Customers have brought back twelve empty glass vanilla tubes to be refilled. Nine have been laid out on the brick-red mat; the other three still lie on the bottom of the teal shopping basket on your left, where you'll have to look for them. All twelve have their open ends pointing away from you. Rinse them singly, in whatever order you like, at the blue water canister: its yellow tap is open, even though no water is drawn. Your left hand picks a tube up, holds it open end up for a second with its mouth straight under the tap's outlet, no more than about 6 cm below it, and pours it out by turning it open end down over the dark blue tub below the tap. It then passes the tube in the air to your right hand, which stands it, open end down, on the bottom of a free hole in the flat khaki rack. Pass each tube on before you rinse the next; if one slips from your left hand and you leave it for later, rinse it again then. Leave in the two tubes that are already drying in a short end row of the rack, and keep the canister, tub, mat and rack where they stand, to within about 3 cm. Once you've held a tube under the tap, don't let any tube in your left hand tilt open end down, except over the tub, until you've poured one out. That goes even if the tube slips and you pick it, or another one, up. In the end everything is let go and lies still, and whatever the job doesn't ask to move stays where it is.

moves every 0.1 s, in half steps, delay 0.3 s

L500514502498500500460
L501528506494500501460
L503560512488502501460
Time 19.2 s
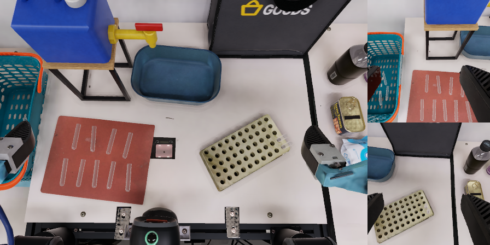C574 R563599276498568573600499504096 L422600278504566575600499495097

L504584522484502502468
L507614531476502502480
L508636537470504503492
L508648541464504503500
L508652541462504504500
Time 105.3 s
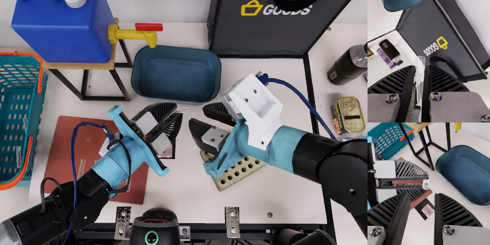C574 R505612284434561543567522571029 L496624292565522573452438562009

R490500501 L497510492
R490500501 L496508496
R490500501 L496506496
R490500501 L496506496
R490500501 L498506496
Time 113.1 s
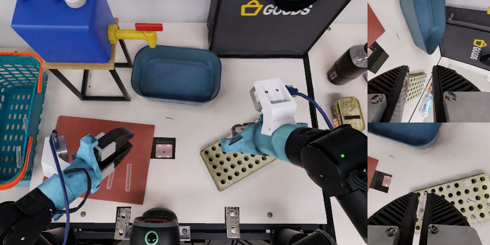C574 R534636284484592535598513513009 L465641279552556564538417541027

R522558504489518495491 L384578461462574608500
R511536511498508498491 L392580460442574592500
R505522514 L400580459433572579500
R505510512 L424568465439556554500
R505504510 L445558471451540535500
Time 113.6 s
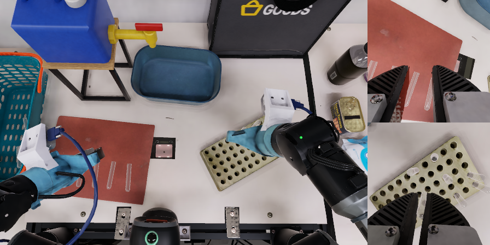C574 R542651282499598522599504490009 L442655273520591536595474514027

R505502510 L468540481471522517500
R503502508 L483526488485510507500
R503502508 L493514491492504503500
R503502508 L497510492494502501500
R503502508 L499508492
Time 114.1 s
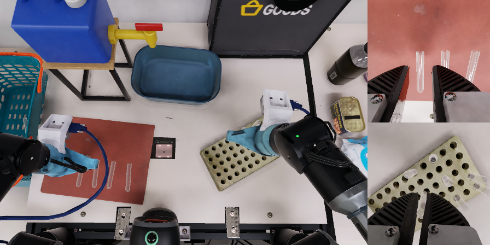C574 R542653283499598522599504490009 L431666269501600504600499492027

R503500508 L499508492
R503500508 L499506492
R502500504 L499506492
R502500504 L499506492
L501506492
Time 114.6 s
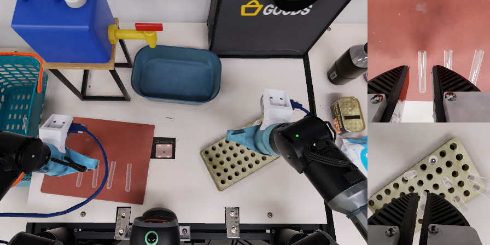C574 R542653283499597522599504490009 L431666269500600503600500491027

L501506492
L501506492
L501506492
L501506492
L501506492
L501506492
R500504502 L499512492
R498510502496502498491 L499516492
R500514500 L501526494
R500516498494500499491 L502534498
R500514498494500499491 L502536500
R500516498494500497491 L502536502
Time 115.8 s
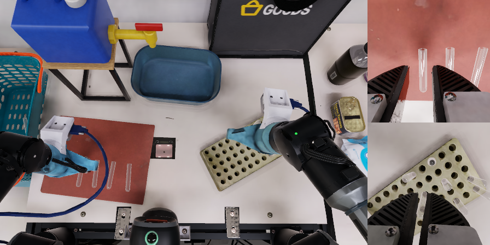C574 R543654284500598521599503489009 L430668267500600501600500490027

R498518500 L502526504
R496520502 L502520504
R498524500 L502512502502500500473
R498528498502498500491 L502512502502500500473
R500520496 L496512502502500502486
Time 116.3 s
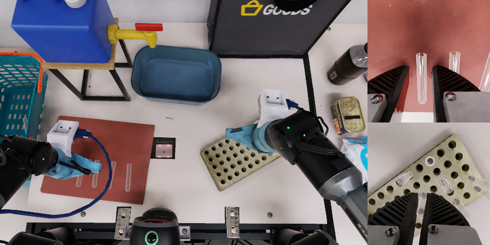C574 R543658284501598518599501488009 L430674267500600501600500490027

R500510498 L492512503500500502492
L492512503500500502492
L492512503502500502492
L492502505
L493494509
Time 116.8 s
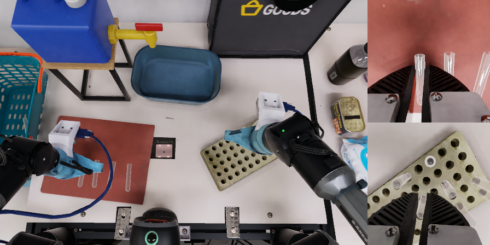C574 R543661284501598519599501489009 L432674267502600501600498491009

L502476516511502505492
L510458521519506506492
L536434539538504502492
L555418551554502499492
L577412567566498478492
L592412580574494459492
L605418589575500441492
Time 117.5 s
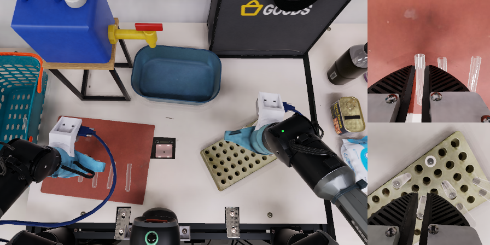C574 R543661284502598519599501489009 L436667271499599516599503486009

L611424586572504433492
L613426588570512437492
L617424587571516443492
L610426580566514456492
L576444559550508475492
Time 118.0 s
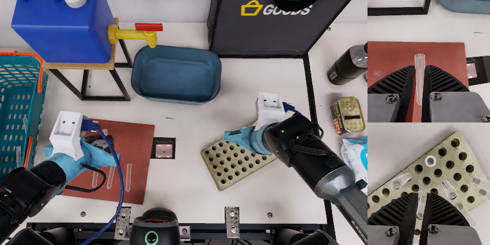C574 R543661284502598519599501489009 L455654288529575559596478482009

L566446564553500483492
L560450583556490495492
L563446596562486500492
L547444612563474510492
L532442622564464514492
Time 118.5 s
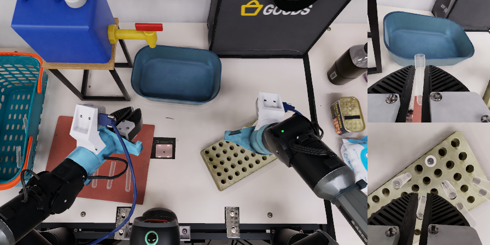C574 R543661284502598519599501489009 L474646302546542578589471464009

L519448615558460517492
L510456602552458517492
L503462572539466512492
L501468550529474507492
L498474526518486502492
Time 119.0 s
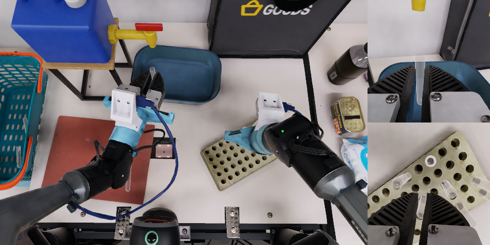C574 R543661284502598519599501489009 L482640325525513596597495476009

L497478512512492499492
L498480504508496497492
L498480502506498495492
L500482502506498495492
L500482502506498495492
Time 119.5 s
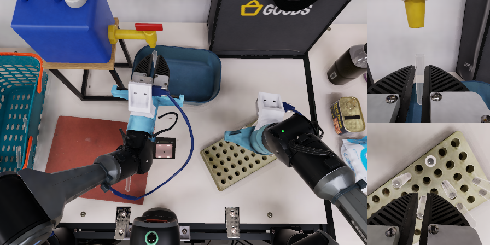C574 R543661284502598519599501489009 L482639331515504599599503485009

L500482502506498495492
L500482502504498496492
L500482502
L500482500
L500482500
L500482500
L500482500
R500500500500500500517 L500482500
R498500500500500500517 L502484500
R500500500500500500513 L500484500
L500486500
L498488500
L498490500
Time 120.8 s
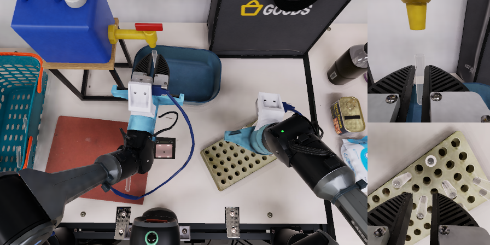C574 R543661284501598519599501489024 L482638332514503599599502486009

L500490500
L500490500
L500490500
R500494500 L498490500
R500488500 L498492500
R500474498 L498492500
R498460498502498500500 L500492500
R492442497508492501505 L500492500
R487430495512486503505 L498494500
R481424492520476502500 L502494500502500496492
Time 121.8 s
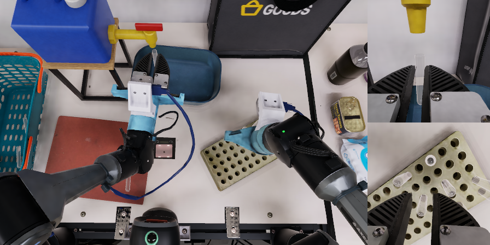C574 R543659284501598519599501489024 L482638332514503599599501486009

R477420492526468502500 L506494499501500490492
R475418490530464501500 L528496497495504466492
R473418491534460501500 L546500496487506445492
R471418491534460501500 L564504492476506412492
R471420491534462501500 L575514491466508391492
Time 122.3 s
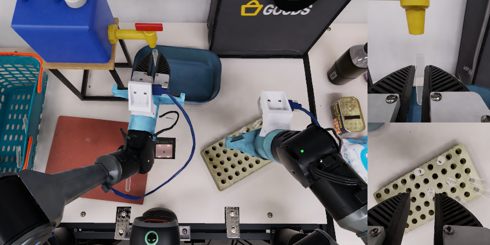C574 R539645281495595532600504504029 L483637331515502599599496485009

R469428495529466505500 L569516489458504373492
R468432499525468508500 L562514492455502366492
R462440504517472510500 L544510494453496364492
R456444504513474515500 L534504497451494364492
R454450506508476517500 L518498500451488366492
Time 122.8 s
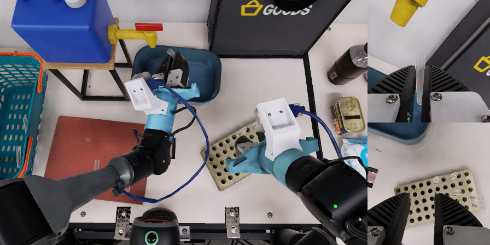C574 R534631279483586548596502529029 L497635330520508598569428492009

R455452508508478519500 L508490501451484364492
R455452510508478519500 L500486504453480364492
R453454511508480519500 L495486507453478364492
R453454511508478519500 L493486507453476366492
R455456512508478519500 L489486509453476368492
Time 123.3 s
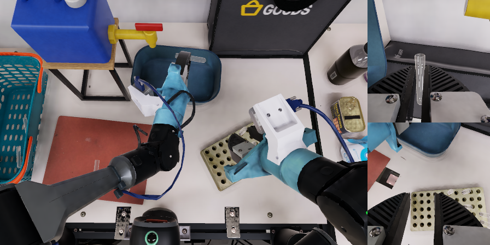C574 R526623279467581548589510545029 L501634329522519596480405523009

R455458512510478519500 L491486507459478385492
R455456512512478519500 L495488507465480403492
R455456512512480519500 L496494502476488434492
R455454512514480519500 L498498502484492457492
R455458514514480519500 L496498482493504487492
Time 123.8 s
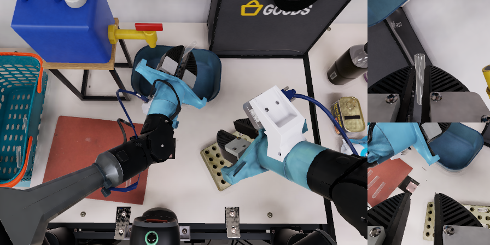C574 R518616280450575545580519557029 L500630331524527593413463533009

R457460514514482519500 L495498466498514504492
R459470516511486515500 L487496427508532521492
R461478518511488513500 L486496395515548535492
R468492519509492509500 L489494366522560544492
R470502519507496507500 L496492350526568546492
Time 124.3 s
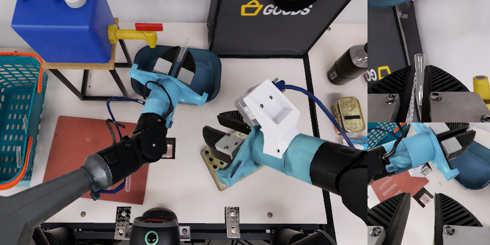C574 R510610281437565542569523569029 L497628326528528592410475535009

R473512517 L503494357528564542492
R477516514 L506498369530558539492
R483512512 L507502403523542528492
R487508509 L505504429516532521492
R491504507 L502508462509518513492
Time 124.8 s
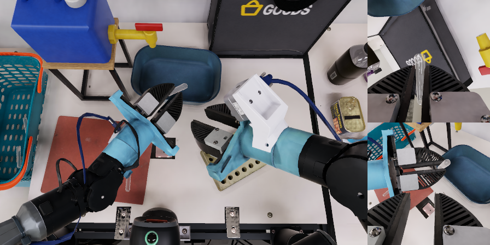C574 R506611283433561542566523571029 L495625299557524578441446560009

R492502505 L502510478505510510492
R492500505 L501512490501504506492
R492500505 L501512492
R492500505 L499512494
R494498505 L498512496
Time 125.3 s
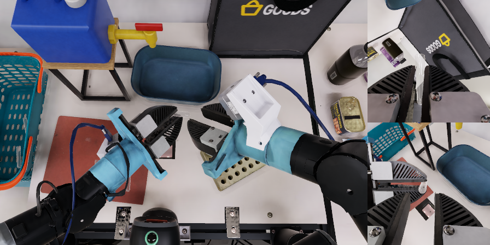C574 R505612284433561543567523571029 L496624291565522572453437562009

R494498503 L498512496
R494498503 L498512496
R494498505 L498512496
R494498505 L498512496
R494498505 L498512496
R494498505 L498510496
R494498505 L500508498
R494498505 L500504500
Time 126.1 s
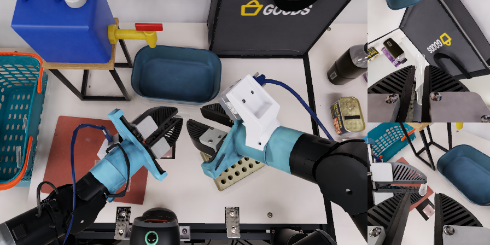C574 R505612284433561542566523571029 L496624291565523572454437562009

R496498502
R496498502
hold
hold
hold
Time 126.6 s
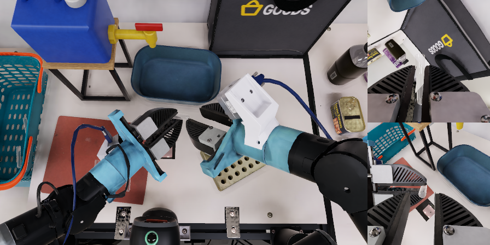C574 R504612284433561542566523571029 L496625290565523572454437562009

hold
R496504502
R492510503
R482522506
R475532508
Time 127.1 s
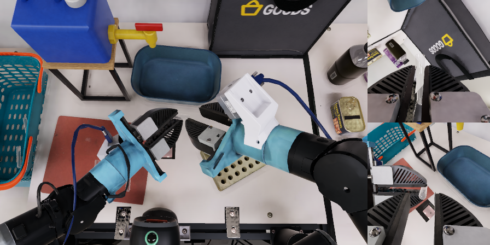C574 R504612285433561542566523571029 L496625290566524572455436562009

R473538513
R473538515
R481528512
R485520507
R492510505
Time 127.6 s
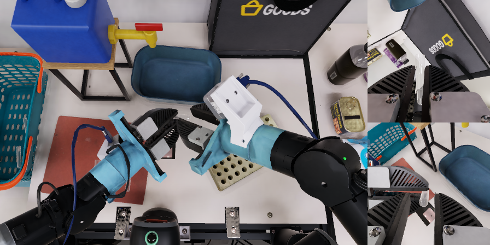C574 R499618286433561542566523572029 L496625290566524572455436562009

R498506502
R500504500500500498470
R502504500500500498470
R502504500500500500484
R500502498500500500491
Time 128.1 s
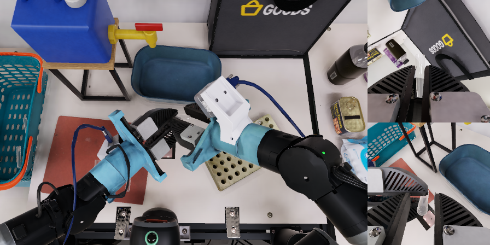C574 R497620287433561542566523571016 L496625290566524572455436563009

R500502498500500500491
R502502498500500500491
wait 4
L500498500500500500521
L500498500500500500521
L500498500500500500516
hold
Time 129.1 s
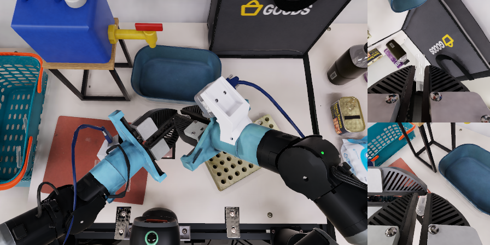C574 R497621288433561543566523571009 L496625290566524571455437563013

R500496500
R500496500
hold
L500496500
R500496500 L500496500
R508494501498500500491 L493496495
R518492500 L485494489502500502500
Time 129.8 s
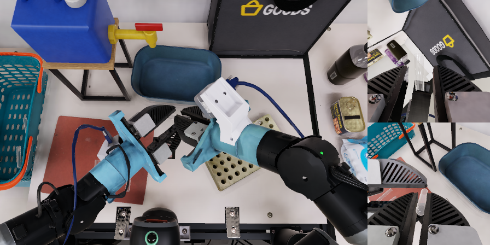C574 R497621287433561542566523571009 L496626290566524571455436563029

R548498493489508493491 L466502477505504516500
R573504489483516490491 L449516467511510529500
R610524474470534479491 L430542460517518553500
R637544463459550472491 L416560460523524568500
R656564451452566462491 L408574461526532586500
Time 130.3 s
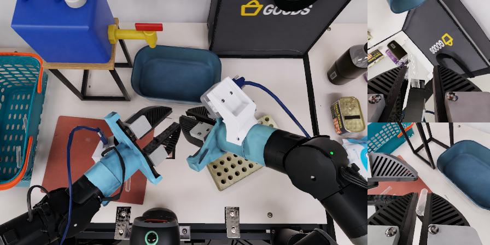C574 R503621286436564542569525568009 L492625287566526571461432562029

R666578448451576454491 L406580461527538596500
R654594449453580454491 L404586461524546604500
R640604453456578458491 L402588461518548607500
R607606464461564468491 L402584461506556606500
R578604475466550477491 L400576465498562607500
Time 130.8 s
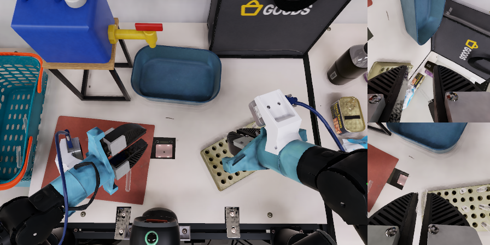C574 R531632278472588539595519526009 L473638280559551563518416551029

R547586488477532486491 L398574465482572604500
R532570495485520491491 L396578464468578604500
R518544504493510495491 L402580465455576593500
R513530507498506496491 L410576466447572581500
R509518505 L433562474455554558500
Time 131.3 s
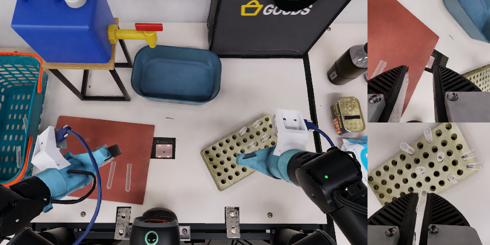C574 R546650272496597524599506492009 L454653273532587538586457528029

R508512503 L448552481464538540500
R508508501 L469536491480520522500
R508508501 L482524496489508511500
R508508501 L490512497496502504500
R508508501 L494508499
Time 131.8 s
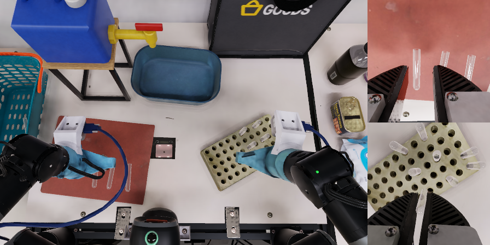C574 R546653273496597525599506491009 L441665268502600503600498498029

R508508501 L494506499
R508508501 L496506498
R508506499 L496506498
R506504499 L496506498
R504502500 L496506498
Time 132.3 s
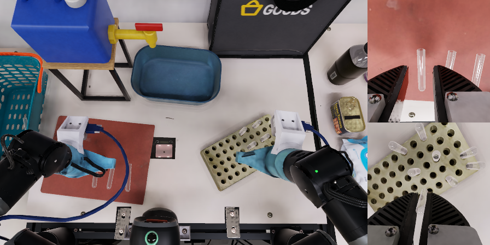C574 R546654273497597524599505490009 L441666268501600502600499497029

L496506498
L496506498
L496506498
L496506498
L496504498
L498504498
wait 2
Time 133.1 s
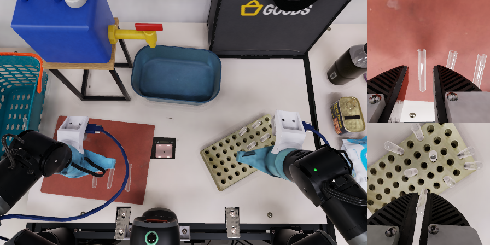C574 R547654273498597524599504490009 L440666268500600502600500497029

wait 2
R500504500498500498491 L500506500
R502510500496502498491 L500510500
R502514498494502497491 L502522500
R502516498492500497491 L502530502
R502516498492500497491 L502534502
R500516498492500497491 L502532502
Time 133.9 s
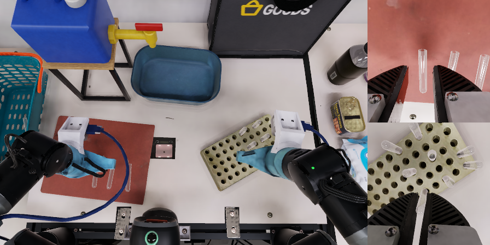C574 R547655272499598522599503489009 L440668267500600502600500497029

R498518500 L502522502
R496520502500500500491 L500516502
R496522502504500502491 L500510502500498500471
R498526500506498501491 L502508502500498500471
R498518500 L498508500500498502484
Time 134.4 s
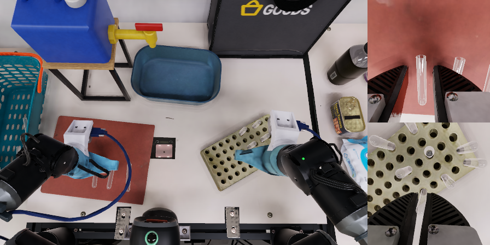C574 R548659272502599517599500489009 L440674267500600501600500497029

R498508500 L496508498498498502492
R496500500 L496508498498498502492
L496508498498500502492
L496500500
L496494500
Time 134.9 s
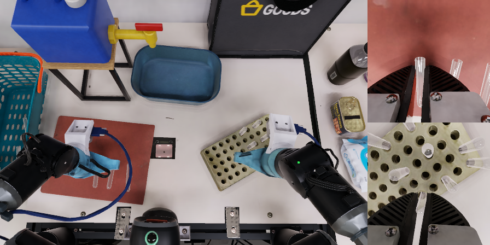C574 R548663272502598519599501488009 L441674268501600502600499498009

L503474508508502503492
L512456517519504506492
L532430537538504502492
L549412554554502497492
L567408570564498476492
L580408581570494455492
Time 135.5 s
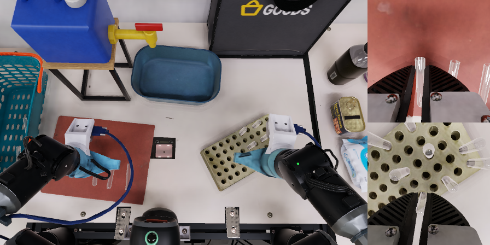C574 R548663272502598519599501489009 L442670270498599510600502495009

L591416588568502435492
L592424584566510429492
L590428584568518437492
L590424584573518445492
L587426572567518462492
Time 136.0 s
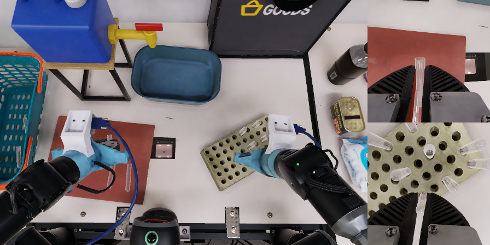C574 R548663272501598520599501489009 L457656285523583551597478491009

L558442561554508481492
L553446567557500491492
L546450582562490502492
L547446596567484508492
L537446611566474516492
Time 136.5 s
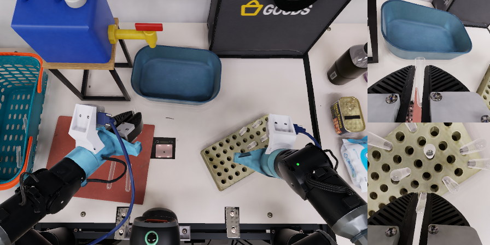C574 R548663272501598520599501489009 L472646299547548574588465468009

L528444622564464520492
L519448615558460519492
L510456602552460517492
L503464574537468513492
L501470550529474507492
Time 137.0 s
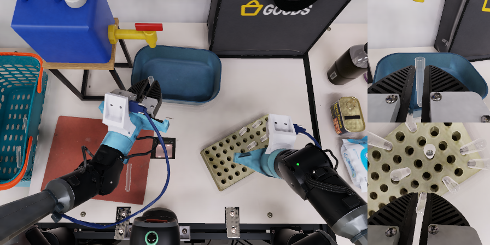C574 R548663272501598520599501489009 L481641321530518594595491471009

L500474526516484502492
L501478512510492499492
L500480504506496497492
L500482502504498496492
L500484502504498496492
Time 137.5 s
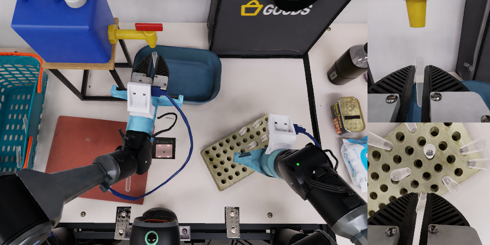C574 R548663272501598520599501489009 L482639331515504599599503485009

L500484502504498496492
L500484502504498496492
L500484502504498496492
L500484502504498496492
L502484502
L502488502
L500492500
L500494500
L500494500
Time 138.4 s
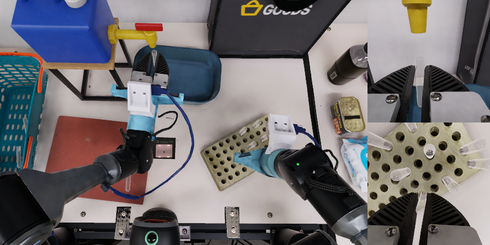C574 R548663272501598520599501489009 L482637332514502599599502486009

L500494500
L500494500
L500494500
L500496500
L500496500
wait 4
R500498502500500500517
R500500500500502500517
R500500500500500500513
hold
hold
hold
